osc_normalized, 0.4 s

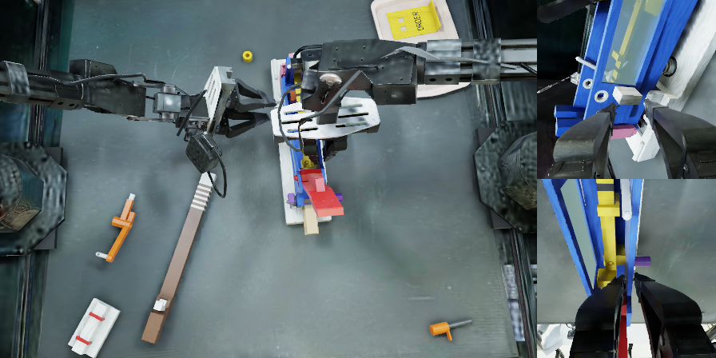R 22 -78 125, -19 -1 -98, 6 -100 -1, 5. L 113 3 102, 1 -92 -38, -34 36 -87, 24. Camera -199 8 874, 24 0 -97, -4 -100 -1

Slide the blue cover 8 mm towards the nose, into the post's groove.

[-0.016, 0.007, 0.000, 0.012, 0.005, 0.011, 1.00, -0.018, -0.004, 0.003, -0.015, 0.389, 0.151, 0.22]
